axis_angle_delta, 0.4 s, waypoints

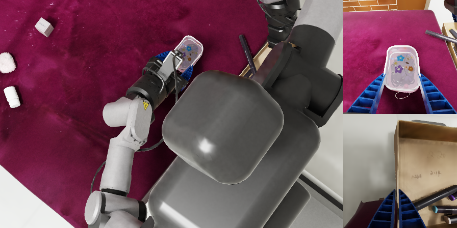R 25 -446 -11, -52 20 -83, 6 98 19, 6. L 265 -221 55, -2 -82 -58, -100 3 0, 62. Camera 63 100 1492, 9 -12 -99, -81 -59 0

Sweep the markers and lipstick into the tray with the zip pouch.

right position: 0.0 1.3 0.0; rotation: 0.51 0.49 0.70 0.3; gripper: 0.0
left position: 0.0 0.0 0.0; rotation: 0.30 -0.54 -0.78 0.1; gripper: 5.1
